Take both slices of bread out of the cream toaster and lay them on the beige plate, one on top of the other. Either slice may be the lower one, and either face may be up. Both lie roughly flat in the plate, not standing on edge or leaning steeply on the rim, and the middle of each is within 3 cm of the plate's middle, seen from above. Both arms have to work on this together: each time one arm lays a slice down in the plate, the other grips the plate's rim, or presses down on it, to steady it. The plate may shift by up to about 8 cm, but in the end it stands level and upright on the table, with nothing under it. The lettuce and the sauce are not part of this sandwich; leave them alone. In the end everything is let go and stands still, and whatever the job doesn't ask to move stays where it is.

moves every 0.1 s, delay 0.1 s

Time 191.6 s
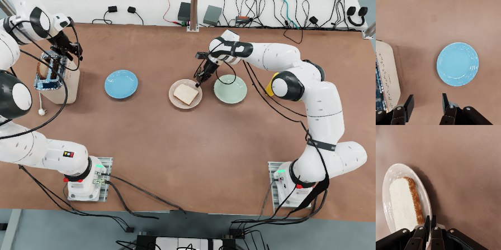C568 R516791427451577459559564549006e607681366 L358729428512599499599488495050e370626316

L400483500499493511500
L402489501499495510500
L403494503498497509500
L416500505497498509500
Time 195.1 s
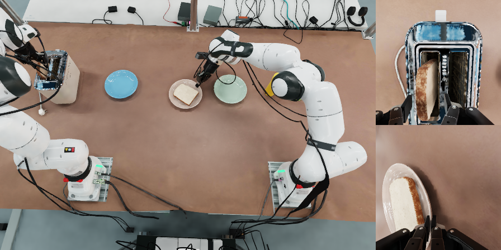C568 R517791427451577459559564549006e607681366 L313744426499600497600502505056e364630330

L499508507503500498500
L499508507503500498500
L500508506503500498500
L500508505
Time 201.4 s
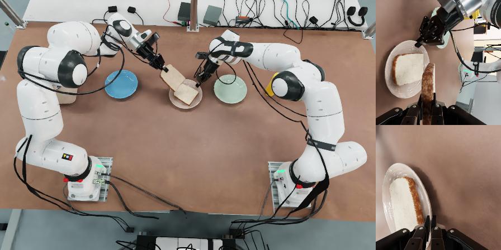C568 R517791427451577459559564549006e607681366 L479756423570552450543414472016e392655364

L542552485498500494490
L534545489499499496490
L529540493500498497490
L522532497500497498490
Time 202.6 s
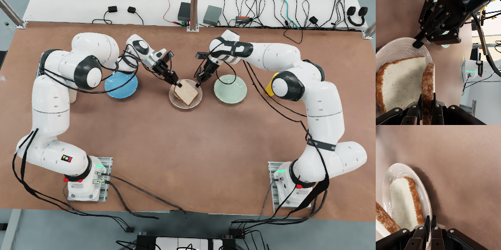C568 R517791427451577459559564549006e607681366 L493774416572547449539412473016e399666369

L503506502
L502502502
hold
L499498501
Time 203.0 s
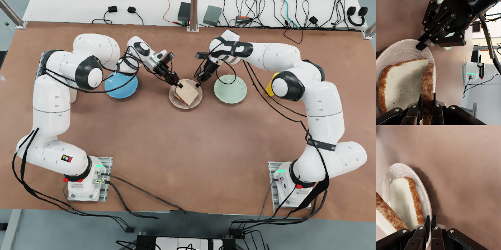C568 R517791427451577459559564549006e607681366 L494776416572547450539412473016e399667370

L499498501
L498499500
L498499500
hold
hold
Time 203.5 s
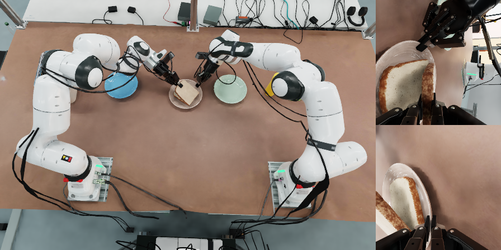C568 R517791427451577459559564549006e607681366 L494776417572547450539412473016e399667370

L499499498
L500499498
L500500498
L499500498
L499500498
L499500498
L499500498500500500535
L499500498500500500535
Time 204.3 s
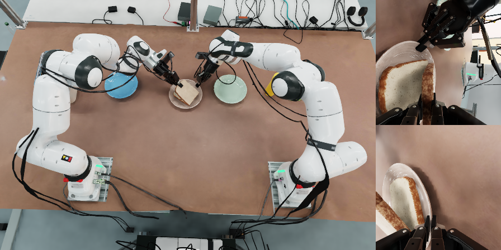C568 R517791427451577459559564549006e607681366 L494775417573547450539412473016e399667370

L499500498500500500535
L499500498500500500524
L499500498500500500512
hold
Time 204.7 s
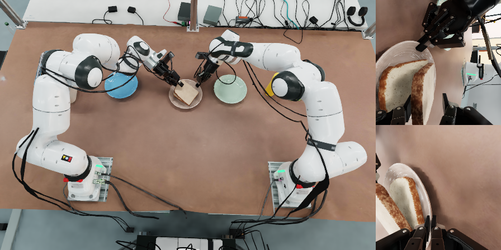C568 R517791427451577459559564549006e607681366 L494776416573547450539412473050e399667370

hold
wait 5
L499503500505500507500
L499506501509500515500
L499509499513500522500
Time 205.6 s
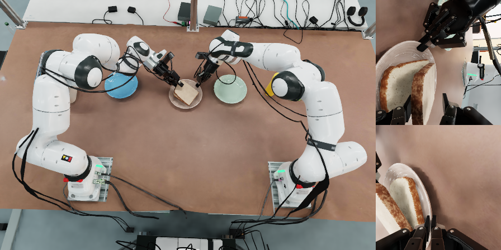C568 R517791427451577459559564549006e607681366 L494777417572550452541413471050e400666368

L498510496515501527500
L492509498515502528500
L485507501515502528500
L476500508512501523500
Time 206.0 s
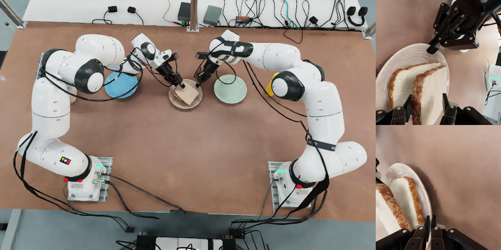C568 R517791427451577459559564549006e607681366 L494779417558572462558430458050e404659362

L470493513509500520500
L464475518507500515500
L462460521505500513500
L460445522505500512500
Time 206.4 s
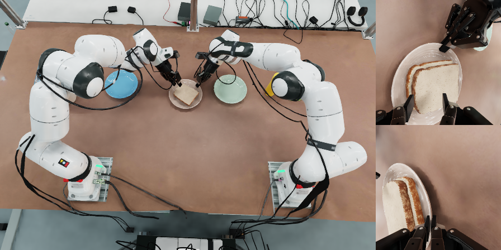C568 R517791427451577459559564549006e607681366 L487775422548582469567443452050e405653356

L459435520503500511500
L464440516503500510500
L468449513502500509500
L479471507501500508500
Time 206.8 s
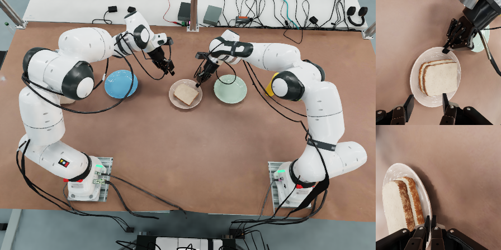C568 R517791427451577459559564549006e607681366 L477756429544586473570449450050e400646351

L487488503499500507500
L492500501499500506500
L494504500499500505500
L495504501499500505500
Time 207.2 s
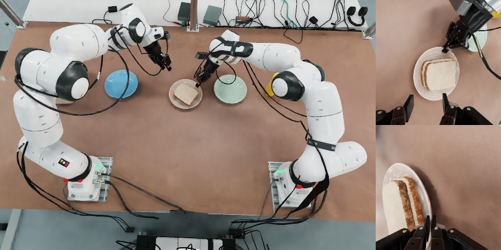C568 R517791427451577459559564549006e607681366 L475752429542587474571450450050e399644349

L495503502499500505500
L497502503499500504500
L499500503499500503500
L501499504
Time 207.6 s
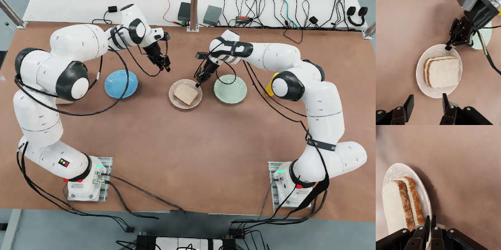C568 R517791427451577459559564549006e607681366 L473753429540588473572452450050e399644349

L503499504
L503501504
L503503503
L502504502
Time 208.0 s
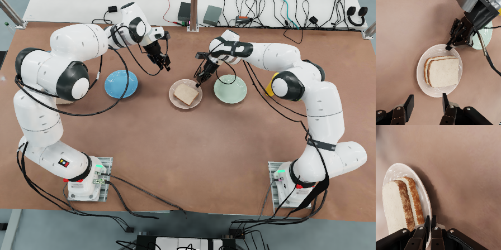C568 R517791427451577459559564549006e607681366 L473752430539588473573453450050e399644349

L501503502
hold
hold
hold
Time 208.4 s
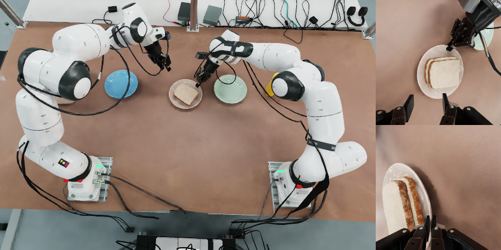C568 R517791427451577459559564549006e607681366 L474753430538588473573453450050e400645350

L500498499
L500499499
L499499498
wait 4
R500500500500500500518
R500500500500500500518
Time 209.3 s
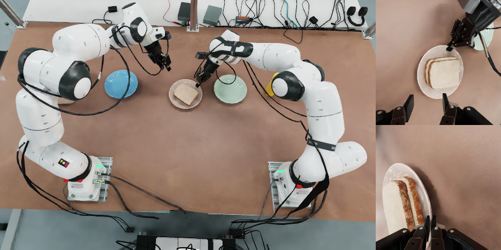C568 R517790427451577459559564549006e607681366 L474753430538588473573453450050e400645350

R500500500500500500518
R500500500500500500507
hold
R502500502
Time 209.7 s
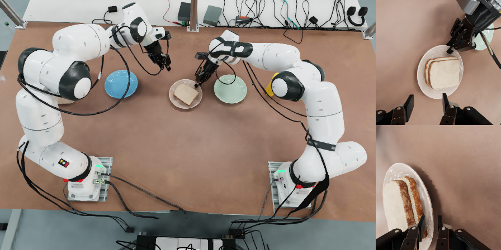C568 R516791427451577459559564549024e607681366 L474753430538588473573453450050e400645350

R502500502
R502500502
R502500501
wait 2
R504490504
R507480507
R511466510
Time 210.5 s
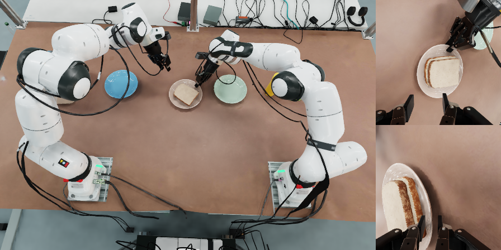C568 R517790428451577460559564549024e607680366 L473753430538588473573453450050e399644350

R515455509
R519443510
R521436510
R520440508
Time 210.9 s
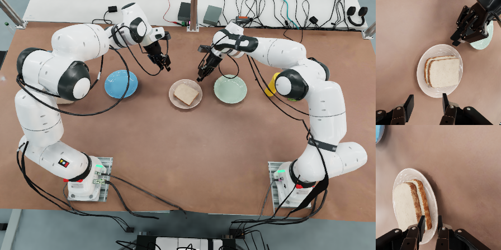C568 R521777432449576460558565550024e610676366 L473753430538588473573453450050e399644349

R518448506498501498500
R513467501498501497500
R508484497498501497500
R504496494497501497500
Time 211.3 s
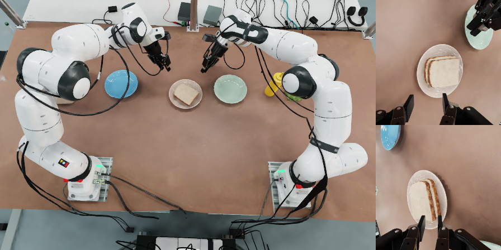C568 R524764436449576460557565551024e613670364 L473753430538588473573453450050e399644349

R503501493497501497500
R503501493497501497500
R503501494497501497500
R503501495498501497500
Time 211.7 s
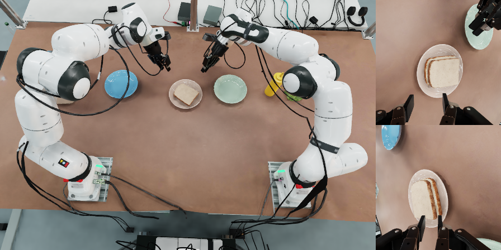C568 R525764435449576459558565549024e613670364 L473753430538588473573453450050e399644349

R502501497
R502501498
hold
hold
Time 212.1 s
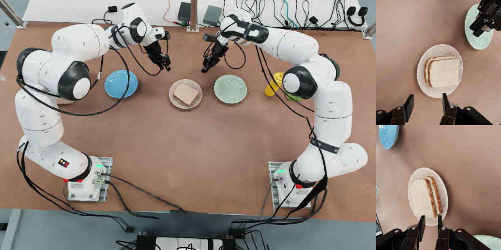C568 R525764434450576459559565548024e613670364 L473753430538588473573453450050e399644349

hold
hold
hold
hold
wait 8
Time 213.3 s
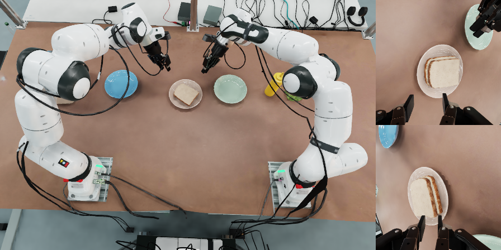C568 R525764434451576459559564548024e613669364 L473753430538588473573453450050e399644350

hold
hold
hold
hold
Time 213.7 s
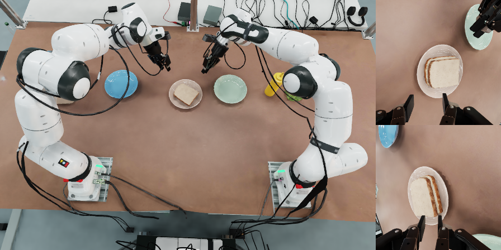C568 R525764433451576458559564548024e613669364 L473753430538588473573453450050e399644350

done
